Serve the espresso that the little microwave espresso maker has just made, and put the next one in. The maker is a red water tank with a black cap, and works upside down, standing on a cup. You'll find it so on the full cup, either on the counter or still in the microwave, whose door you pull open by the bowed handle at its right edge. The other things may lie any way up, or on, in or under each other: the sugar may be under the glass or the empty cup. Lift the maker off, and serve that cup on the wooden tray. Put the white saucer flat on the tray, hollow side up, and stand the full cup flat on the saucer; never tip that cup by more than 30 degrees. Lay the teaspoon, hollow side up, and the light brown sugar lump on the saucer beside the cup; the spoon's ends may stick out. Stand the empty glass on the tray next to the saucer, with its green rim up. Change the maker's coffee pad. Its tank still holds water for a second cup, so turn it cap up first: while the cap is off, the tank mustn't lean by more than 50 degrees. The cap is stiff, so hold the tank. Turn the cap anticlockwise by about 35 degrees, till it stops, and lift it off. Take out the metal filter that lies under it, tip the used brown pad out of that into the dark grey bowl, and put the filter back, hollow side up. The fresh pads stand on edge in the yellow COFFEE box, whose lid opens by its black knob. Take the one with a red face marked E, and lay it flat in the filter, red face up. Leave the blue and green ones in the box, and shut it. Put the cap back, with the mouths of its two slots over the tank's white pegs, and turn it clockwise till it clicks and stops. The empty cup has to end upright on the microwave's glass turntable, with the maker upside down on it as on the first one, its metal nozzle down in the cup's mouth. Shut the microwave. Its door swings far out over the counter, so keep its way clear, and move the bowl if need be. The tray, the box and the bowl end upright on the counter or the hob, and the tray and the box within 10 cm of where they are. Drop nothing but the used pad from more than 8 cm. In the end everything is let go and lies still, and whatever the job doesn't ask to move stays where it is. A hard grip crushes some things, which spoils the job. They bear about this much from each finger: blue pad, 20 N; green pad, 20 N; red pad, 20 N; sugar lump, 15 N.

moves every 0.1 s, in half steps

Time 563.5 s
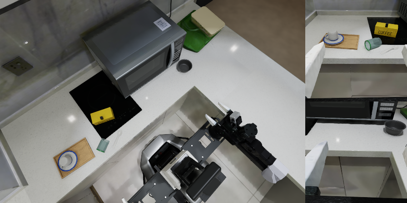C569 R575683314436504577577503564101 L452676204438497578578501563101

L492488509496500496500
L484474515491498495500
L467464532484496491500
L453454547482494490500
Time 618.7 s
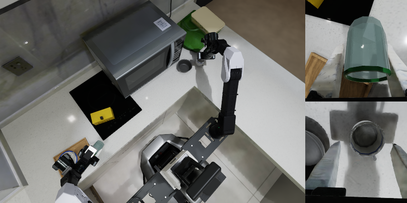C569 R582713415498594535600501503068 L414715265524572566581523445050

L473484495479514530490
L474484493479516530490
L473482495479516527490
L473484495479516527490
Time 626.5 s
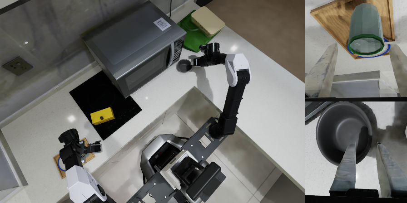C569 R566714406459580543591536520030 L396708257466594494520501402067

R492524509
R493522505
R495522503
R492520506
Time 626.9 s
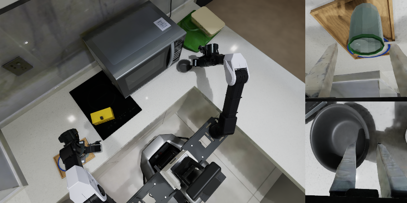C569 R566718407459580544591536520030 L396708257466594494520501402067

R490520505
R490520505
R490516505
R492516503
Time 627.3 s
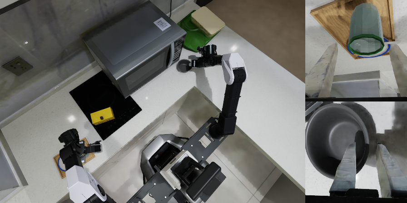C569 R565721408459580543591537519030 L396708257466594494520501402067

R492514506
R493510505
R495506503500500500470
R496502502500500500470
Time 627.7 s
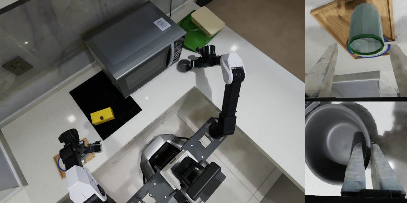C569 R564723409458580543591537519011 L396708257466594494520501402067

R496500502501498499485
R497500500501498499494
R497500500500500500494
R499502499500500500494
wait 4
R500474500
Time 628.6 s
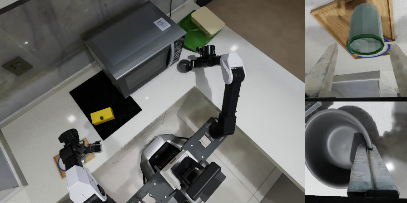C569 R564723409458580543591537519006 L396708257466594494520501402067

R500450500
R483446477497492497494
R468446461500482497494
R458454447500478497494
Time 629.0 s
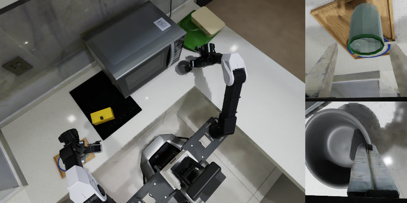C569 R560717403458583537590535524006 L396708257466594494520501402067

R454470443499482499494
R450482442496486499494
R447488440496486499494
R465490461499490499494
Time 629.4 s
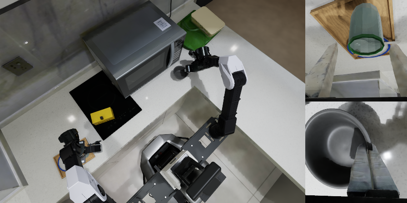C569 R551716392456585529588535533006 L396708257466594494520501402067

R462492464499492499494
R452494460499492499494
R439496451496488499494
R456492469497490500494
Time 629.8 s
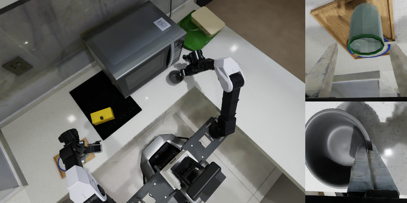C569 R542716384456586524586535537006 L396708257466594494520501402067

R458492469499492499494
R451494462497494500494
R436494454499490501494
R454492467500492500494
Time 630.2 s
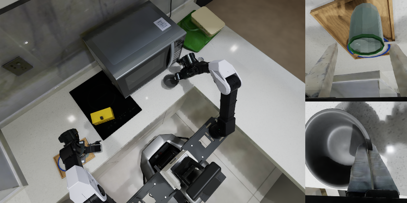C569 R533717377455587519585535540006 L396708257466594494520501402067

R457492467500494500494
R449492461499494501494
R440492453499490501494
R457492467501492501494
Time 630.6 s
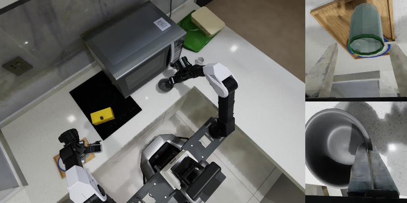C569 R524717369455588516583535542006 L396708257466594494520501402068

R458490466501494501494
R453490456501494501494
R443490447501490501494
R458492463501492501494
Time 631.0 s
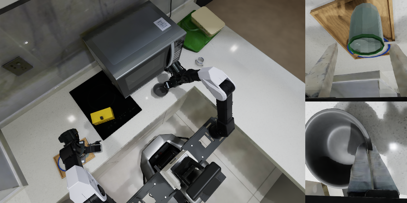C569 R515716361455588514582535546006 L396708257466594494520501402068

R460490464501494501494
R455492457501494501494
R443490447503490503494
R458490463503492503494
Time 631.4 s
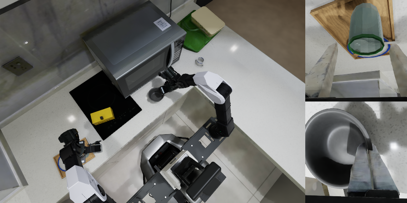C569 R507716353455588512580534549006 L396708257466594494520501402068

R458490463503494503494
R452490458503496503494
R441492446502490504494
R458492460502492504494
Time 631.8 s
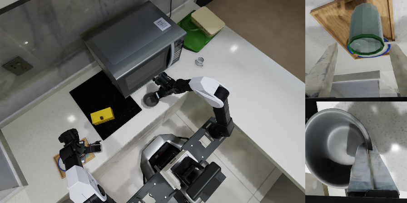C569 R499715344453588511578535552006 L396708257466594494520501402068

R460492464503494503494
R453494456503494503494
R444494445503492503494
R461496460501492501494
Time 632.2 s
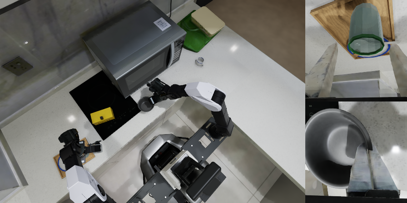C569 R491714336452587511575535556006 L396708257466594494520501402068

R461496460500494503494
R456496453500494503494
R447494442503492503494
R462496458501494501494
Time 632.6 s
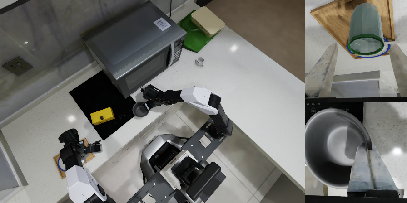C569 R483714327450586510573535559006 L396708257466594494520501402068

R462498458500494503494
R456496453502494504494
R446494444502492504494
R463496457500494503494
